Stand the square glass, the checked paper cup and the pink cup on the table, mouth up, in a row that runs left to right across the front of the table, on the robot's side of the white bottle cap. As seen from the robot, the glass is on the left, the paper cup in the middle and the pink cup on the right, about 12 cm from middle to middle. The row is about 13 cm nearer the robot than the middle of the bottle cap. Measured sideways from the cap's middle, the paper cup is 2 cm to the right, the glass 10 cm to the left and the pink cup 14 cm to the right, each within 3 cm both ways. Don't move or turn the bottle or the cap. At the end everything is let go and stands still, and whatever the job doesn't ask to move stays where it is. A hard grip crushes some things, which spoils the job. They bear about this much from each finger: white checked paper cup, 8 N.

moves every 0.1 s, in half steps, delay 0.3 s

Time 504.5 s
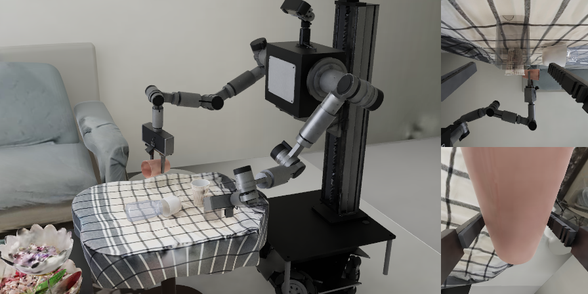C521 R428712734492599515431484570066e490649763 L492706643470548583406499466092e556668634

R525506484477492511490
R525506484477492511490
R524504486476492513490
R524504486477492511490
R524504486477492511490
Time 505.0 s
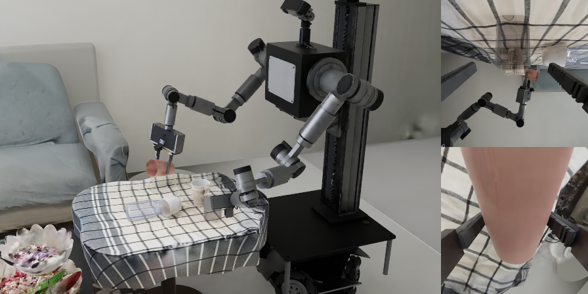C521 R434712730480598493427490567066e503664768 L492706643470548583406499466092e556668634

R523504483476492513490
R524504486477492511490
R524504486477492511490
R523502485476492513490
R524502486477492511490
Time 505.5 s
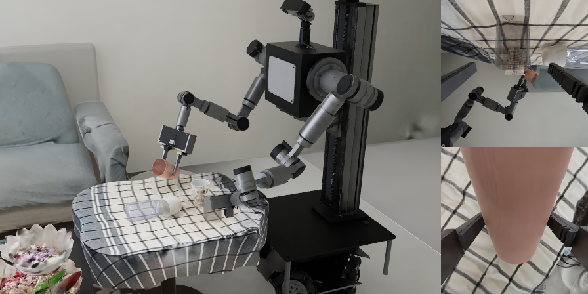C521 R440713725471591470422496563066e518675774 L492706643470548583406499466092e556668634

R524502486477492511490
R523502485476492513490
R523504485477492511490
R524504486477492511490
R524502486477492511490
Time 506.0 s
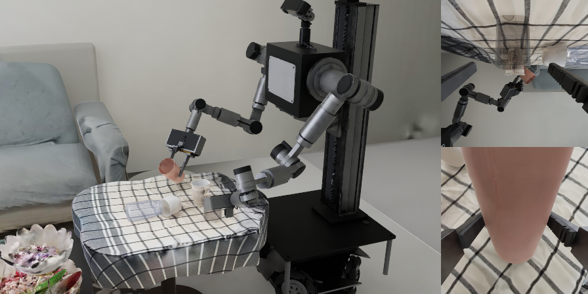C521 R446713721465578449418500557066e533681781 L492706643470548583406499466092e556668634

R524502487477494511490
R522502487476494513490
R524502486477492511490
R524502487477492511490
R524502487475492510490
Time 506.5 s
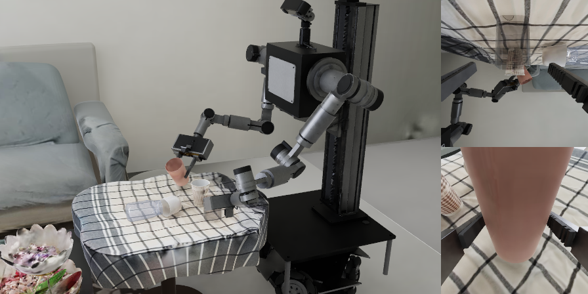C521 R452713717461560430413502550066e547683789 L492706643470548583406499466092e556668634

R524502486475492510490
R523500485477492511490
R514502492487496506490
R511500493488498504490
R516500491483496506490
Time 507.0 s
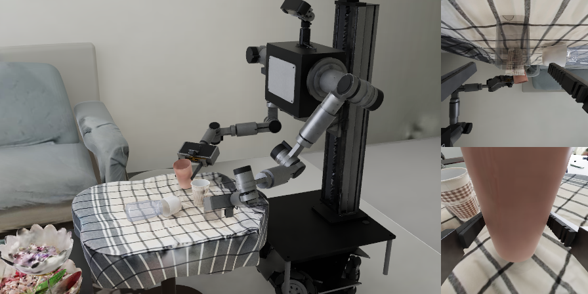C521 R458713713462539416409502542066e555683796 L492706643470548583406499466092e556668634

R514502492485496505490
R512502491487496506490
R514502492487494506490
R514502492487496506490
R508500495490498503490
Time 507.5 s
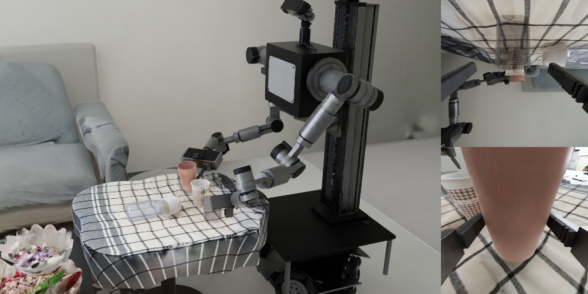C521 R462714711464526411407501538066e558683797 L492706643470548583406499466092e556668634

R508502495493498502490
R508504495494498504490
R508504495493498502490
R506500496
R503502497
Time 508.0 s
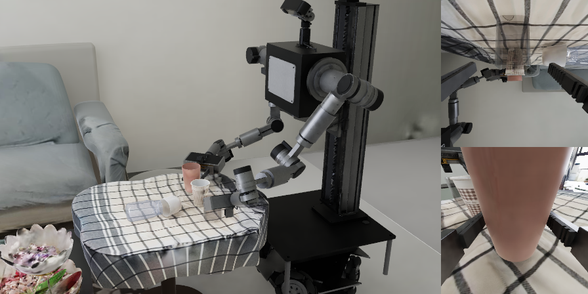C521 R465715710466517408406500535066e558683796 L492706643470548583406499466092e556668634

R503506499
R503506499
R503506499
R501506498
R500506500
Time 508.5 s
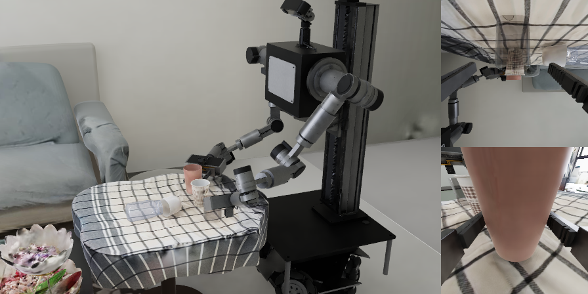C521 R466716709466514407406500534066e558682795 L492706643470548583406499466092e556668634

R500506500
R500506500
R500508500
R500508500
R500508500
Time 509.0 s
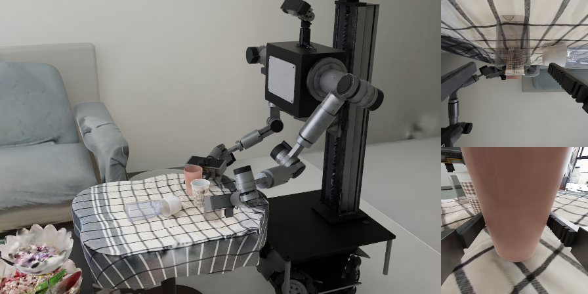C521 R466718709466514407406500534066e557683795 L492706643470548583406499466092e556668634

R500508500
R500504500
hold
hold
hold
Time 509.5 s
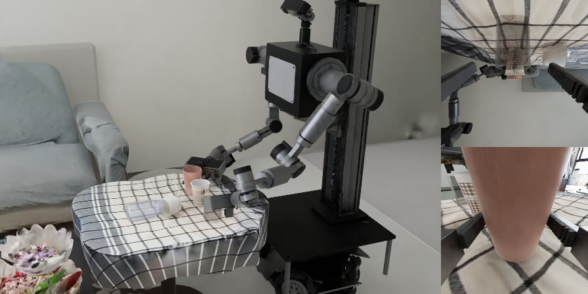C521 R466718708466513407406499534066e556683794 L492706643470548583406499466092e556668634

hold
R500502500500500500528
R500502500500500500528
R500504500500500500522
R500500500500500500509
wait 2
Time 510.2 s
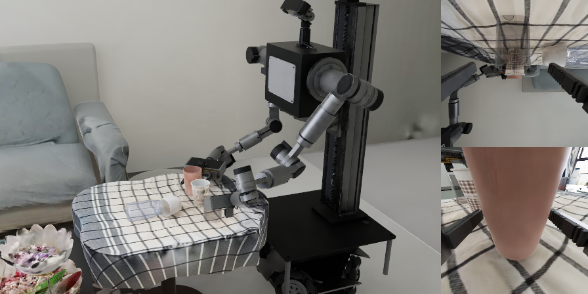C521 R466719708466513407406500534088e556683794 L492706643470548583406499466092e556668634

hold
R502492507
R504484512
R514458533
R520434554
R523428560
R523428560
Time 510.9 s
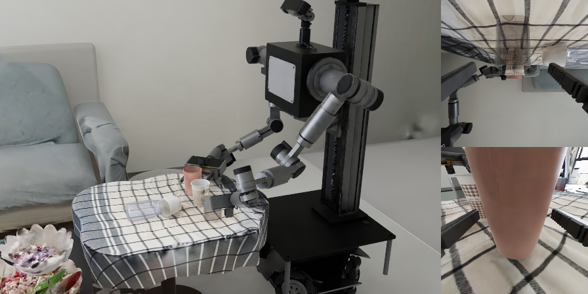C521 R467715710466513407406501534092e558682795 L492706643470548583406499466092e556668634

R515460535
R505492510
hold
hold
hold
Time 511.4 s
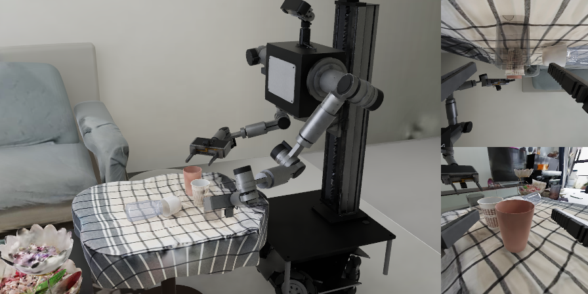C521 R471700722466513407406500534092e567681803 L492706643470548583406499466092e556668634

hold
hold
hold
hold
hold
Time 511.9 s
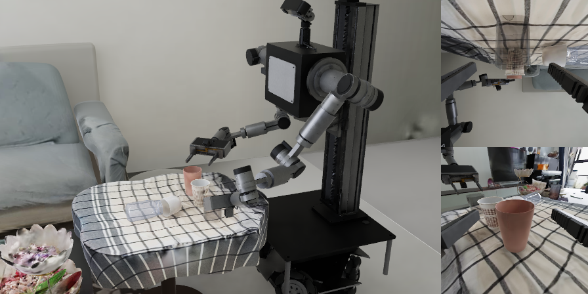C521 R471701722466513407406500534092e567681803 L492706643470548583406499466092e556668634

hold
hold
hold
hold
hold
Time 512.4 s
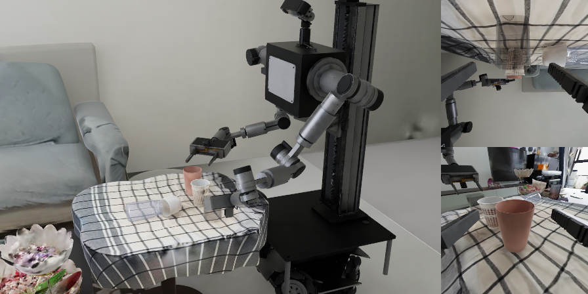C521 R471701722466513407406500534092e567681803 L492706643470548583406499466092e556668634

done
